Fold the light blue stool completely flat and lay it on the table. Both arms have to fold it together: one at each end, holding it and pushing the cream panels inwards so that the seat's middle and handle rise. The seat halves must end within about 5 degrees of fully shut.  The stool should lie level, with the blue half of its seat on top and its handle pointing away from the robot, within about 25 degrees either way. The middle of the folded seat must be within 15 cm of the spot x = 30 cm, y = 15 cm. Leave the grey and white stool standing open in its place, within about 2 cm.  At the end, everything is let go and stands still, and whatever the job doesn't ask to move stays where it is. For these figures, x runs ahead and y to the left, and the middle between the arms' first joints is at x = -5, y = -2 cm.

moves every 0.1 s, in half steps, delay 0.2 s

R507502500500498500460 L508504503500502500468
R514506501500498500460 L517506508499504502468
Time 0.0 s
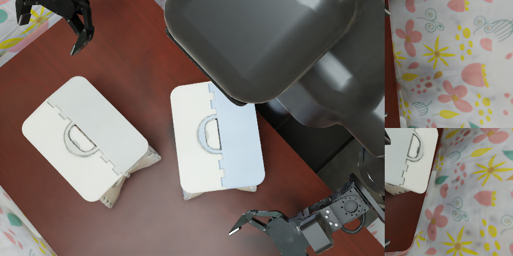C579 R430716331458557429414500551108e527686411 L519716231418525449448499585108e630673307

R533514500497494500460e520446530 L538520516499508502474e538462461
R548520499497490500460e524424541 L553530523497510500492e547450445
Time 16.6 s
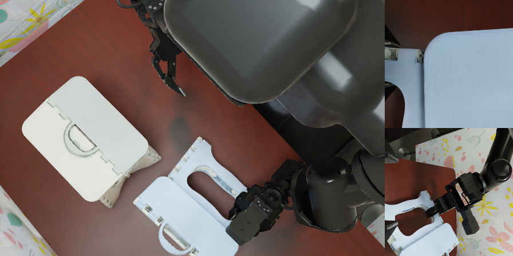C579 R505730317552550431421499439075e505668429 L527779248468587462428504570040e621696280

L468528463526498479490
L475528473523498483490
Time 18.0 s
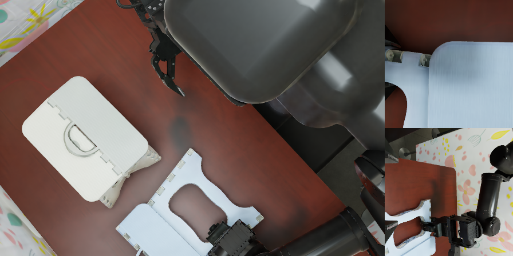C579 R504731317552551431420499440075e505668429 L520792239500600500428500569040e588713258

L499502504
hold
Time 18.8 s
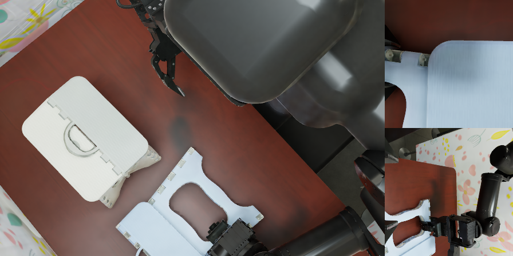C579 R504731317552551431420499440075e505668429 L520793240500600500428501570048e588713258

hold
hold
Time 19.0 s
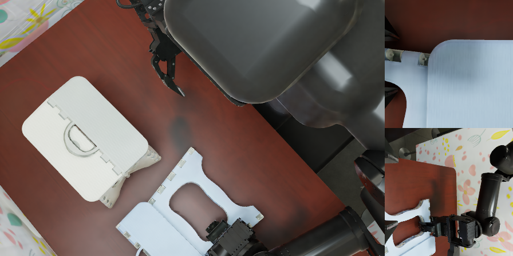C579 R504731317552551431420499440075e505668429 L520793240500600500428501570061e588713258

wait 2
L498488499
L498476499
L498462496498500503500
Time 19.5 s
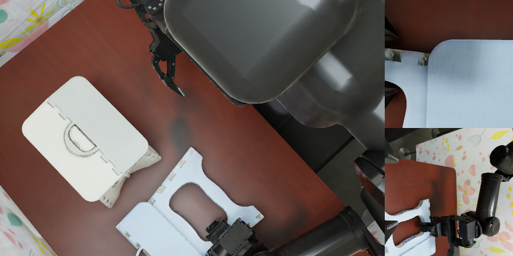C579 R504731317552551431420499440075e505668429 L520792240501600500428501570062e588713258

L498454496e526488479
L496452495495500504500e529484472
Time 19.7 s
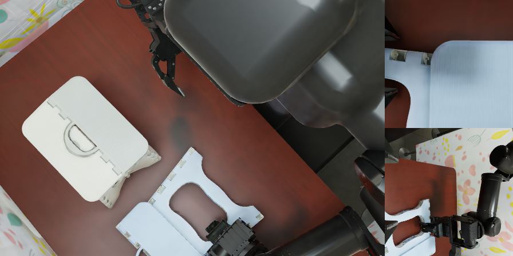C579 R504731317552551431420499440075e505668429 L519790240501600500429500570062e589713258

L496456492491504506500
L494462498494504508500
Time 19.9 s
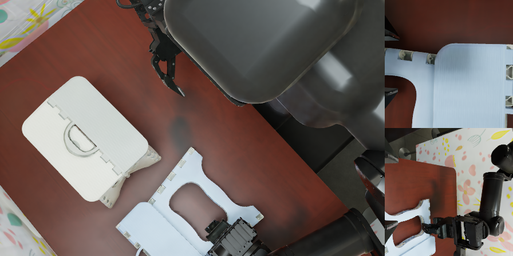C579 R504731317552551431420499440075e505668429 L519785240499600499428500569062e591712257

L498470496495502504500
L500484493e512490484
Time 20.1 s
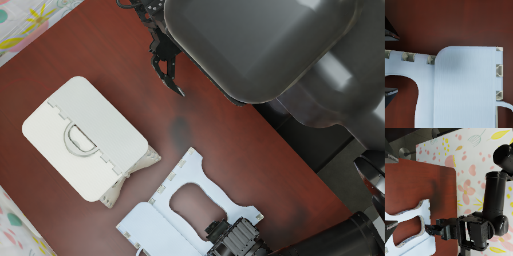C579 R504731317552551431420499440075e505668429 L518781240497600497429500570062e593711256

L500494497e511492483
hold
